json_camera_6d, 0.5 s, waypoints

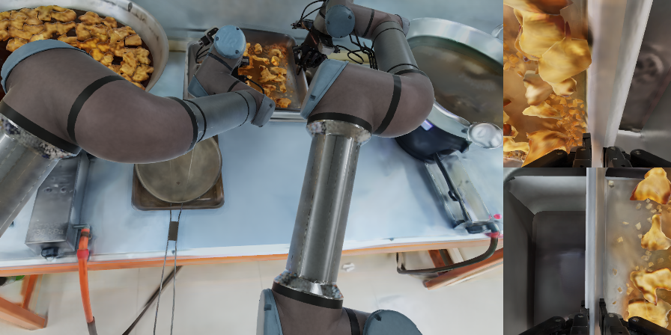R 173 -342 1144, -31 54 78, -95 -10 -30, 12. L -78 -336 1078, -9 -12 99, -99 8 -8, 12. Camera 829, 17 -56 -81
{"right": {"position": [0.173, -0.342, 1.144], "rotation": [0.089, 0.835, -0.542, -0.948, -0.097, -0.304], "gripper": 0.012}, "left": {"position": [-0.078, -0.336, 1.078], "rotation": [0.068, 0.990, 0.123, -0.994, 0.079, -0.080], "gripper": 0.012}}

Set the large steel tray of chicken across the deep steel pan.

{"right": {"position": [0.173, -0.341, 1.149], "rotation": [0.088, 0.838, -0.539, -0.948, -0.095, -0.303], "gripper": 0.000}, "left": {"position": [-0.080, -0.330, 1.086], "rotation": [0.068, 0.990, 0.123, -0.993, 0.079, -0.084], "gripper": 0.000}}
